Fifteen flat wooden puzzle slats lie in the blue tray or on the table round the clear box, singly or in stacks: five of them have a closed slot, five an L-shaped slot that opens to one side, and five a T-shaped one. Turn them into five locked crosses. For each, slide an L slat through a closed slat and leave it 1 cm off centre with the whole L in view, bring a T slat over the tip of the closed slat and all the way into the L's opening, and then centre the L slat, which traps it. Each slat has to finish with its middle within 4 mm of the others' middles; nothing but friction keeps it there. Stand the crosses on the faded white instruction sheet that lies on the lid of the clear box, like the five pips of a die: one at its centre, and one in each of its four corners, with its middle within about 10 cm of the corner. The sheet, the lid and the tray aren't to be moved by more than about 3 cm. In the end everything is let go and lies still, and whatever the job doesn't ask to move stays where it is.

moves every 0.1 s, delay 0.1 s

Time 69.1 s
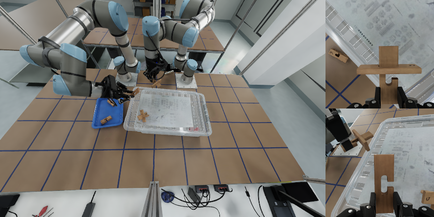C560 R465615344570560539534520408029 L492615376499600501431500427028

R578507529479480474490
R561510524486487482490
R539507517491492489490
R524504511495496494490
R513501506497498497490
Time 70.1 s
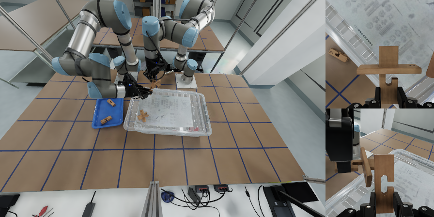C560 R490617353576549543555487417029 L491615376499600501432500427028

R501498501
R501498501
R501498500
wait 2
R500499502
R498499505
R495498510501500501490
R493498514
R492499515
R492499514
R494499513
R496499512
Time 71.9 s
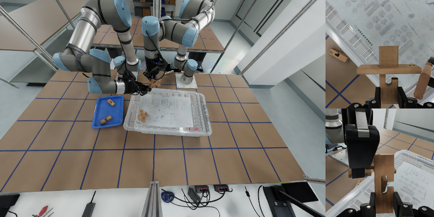C560 R488616359576549543555488417029 L491615376499600501432500427028

R504500499
R503502498501499501490
R503503498501498502490
R502505498503495502490
R501507499504492503490
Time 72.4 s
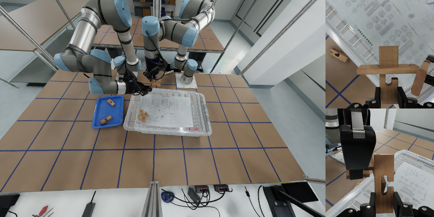C560 R489617359575549544555489417029 L491615376499600501432500427028

R501508500507490501490
R501508501510488500490
R501508502514487496490
R501508503517486493490
R502508504520487488490
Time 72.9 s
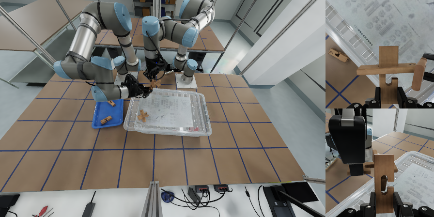C560 R489619359570545555564496423029 L491615376499600501432500427028

R502507505521489485490
R503506505522492483490
R504504505522494482490
R504503505520497482490
R505502505518498483490
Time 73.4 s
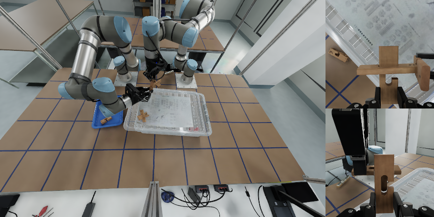C560 R490621361568521570572501430029 L491615376499600501432500427028

R505501505514499487490
R506499505510500490490
R505499504506500494490
R504499503504500497490
R502499501
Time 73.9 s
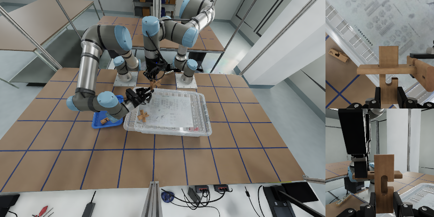C560 R492621362569502573573501431029 L491615376499600501432500427028

hold
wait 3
R502500501
R503500503
R505500506
R507499509
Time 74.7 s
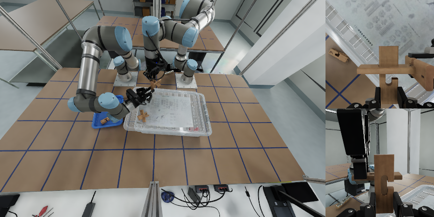C560 R492621363569501573573502431029 L491615376499600501432500427028

R507499509
R506498509
R506498508
R506498508
R506498507
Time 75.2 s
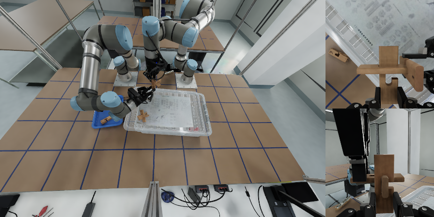C560 R494621365569500573573502431029 L491615376499600501432500427028

R505499507
R504499505
R504499504
R503499502
R503499501
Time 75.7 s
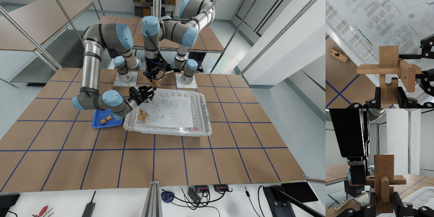C560 R496620367569500573573502431029 L491615376499600501432500427028

R503500501
R503500501
R503500502
R504499503
R503499503
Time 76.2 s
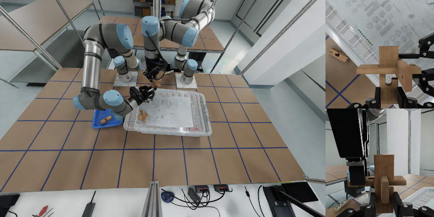C560 R496620367569500573573502431029 L491615376500600501432500427028

R503499503
R502499502
R502499502
R502499502
R502499502
R501499502
R501499502
R501499502
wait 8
R503501503499498501490
R505502506498495502490
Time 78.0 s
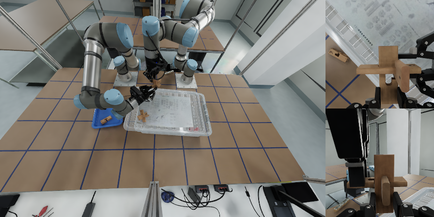C560 R497620368569501573573502431029 L491615376499600501432500427028

R507502508498495502490
R507501508498496501490
R506501507
R505500506
R503500504 L501500499
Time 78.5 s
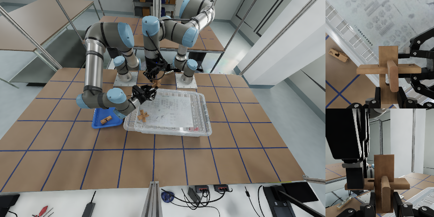C560 R499620370566503575575502434029 L491615376499600501432500427028

R502500503 L502500499
R501500501 L503500497
L504500496
R500500500 L506500494
R499500500 L506500494
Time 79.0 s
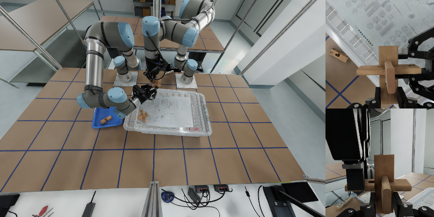C560 R499620370566503575575502434029 L492615376499600501431500427028

L506500494
L505500495
L504499496
L503499497
L502499498
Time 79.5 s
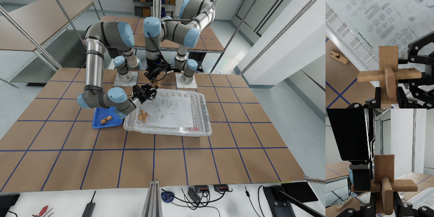C560 R499620370566503575575502434029 L493615375499600501431500427028

L501499498
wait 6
R499501500501500500514
R499501500501500500514
R499501500501500500514
R500501500500500500514
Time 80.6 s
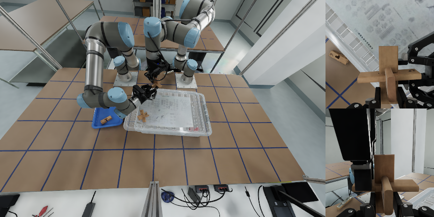C560 R499620370566503575575502434030 L493615374499600501431500427028

R500501499500500500512
hold
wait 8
R498500498
R496500495
R490501489
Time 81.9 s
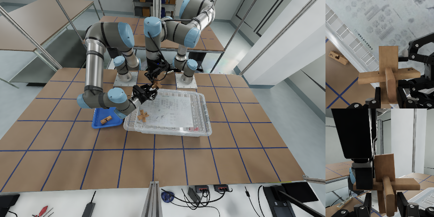C560 R499621370566503575575502434043 L494615374499600501432500427028

R486502485
R476504478 L496501498501496498490
R469505473 L492501496501492497490
R453507471499500503500 L482504490503480492490
R439508470498500506500 L474507485505469488490
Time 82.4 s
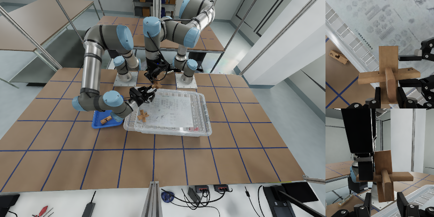C560 R494622365566503575575502434043 L493615374500600501434501425028

R423511476496501512500 L467510480509457484490
R411513481495502516500 L463513477511448481490
R400517491492504524500 L464518475515440479490
R393519499491507530500 L465522474519435478490
R389523508490511538500 L470526475523432480490
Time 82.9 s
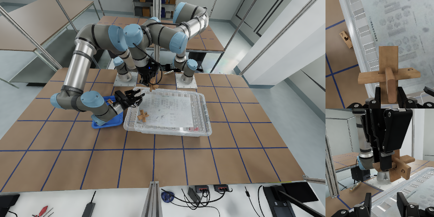C560 R471625358566515574573509433043 L483618367513598514475517405028

R387527514489515543500 L474529476526430483490
R389530519489520548500 L481533477529429487490
R392532522489524550500 L485536479530429490490
R394536526489531553500 L490542481532431495490
R394539529489536555500 L493546483532433499490
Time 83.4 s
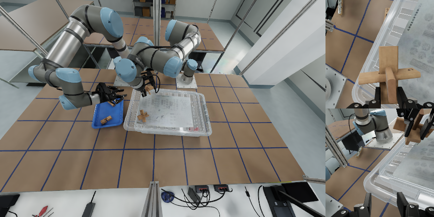C560 R437633361561552560553529420043 L476626361505587548546541421028

R398543531489541554500 L496548486529443502490
R401546533489545553500 L498548489525451504490
R405554534488549551500 L500542492519465504490
R407560535488552549500 L501535495514476503490
R414570534487552546500 L501526498509486502490
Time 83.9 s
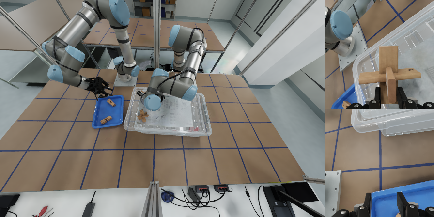C560 R407647370540587529496533406043 L475640357470571564577557472028

R421578533487552542500 L501518499505492501490
R436580528489545535500 L500512500502496501514
R450578524490538528500 L500507500501498501511
R466566517493527520500 L500504500501499500511
R478554513495518513500 L500502500500500500511
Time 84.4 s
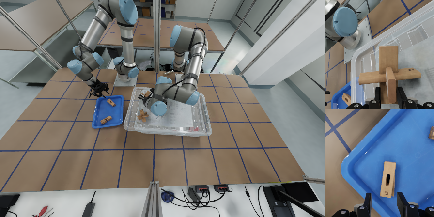C560 R385670378509600504442509419043 L475646356463567565578560483029

R487536508497511508500 L500501500500500500508
R493522505498506504500
R497512503499503502500
R499506502
R500503502
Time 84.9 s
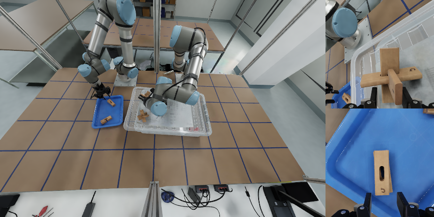C560 R380681380500600500432500427043 L475646356463567565578560483039

R500502502
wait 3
L502498498
L503496496
L507490490
L510484485
L520478490497504503500
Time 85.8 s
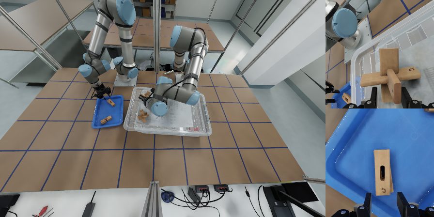C560 R380681381500600500432500427043 L476645355463567565578560483038

L529473496494508506500
L542472514486520515500
L552471529479530522500
L558477544472543530500
L560482553466553535500
